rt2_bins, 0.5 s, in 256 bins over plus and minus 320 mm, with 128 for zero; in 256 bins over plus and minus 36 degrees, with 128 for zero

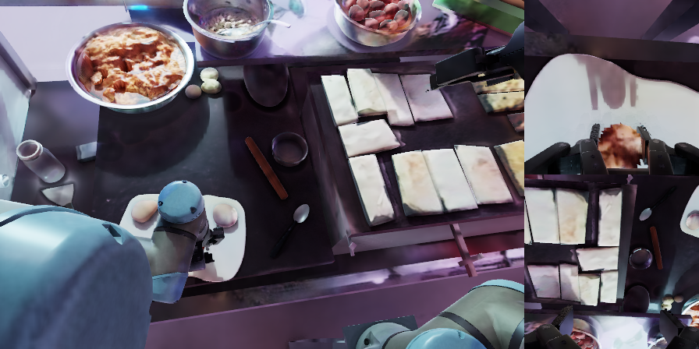R 376 -362 713, 45 1 -89, -2 100 0, 88. L 315 64 216, 1 0 -100, -5 100 0, 41. Camera 89 2 1056, 43 -14 -89, -15 -99 8

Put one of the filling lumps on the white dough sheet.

0 128 128 128 128 128 128 0 128 128 123 128 128 127 86
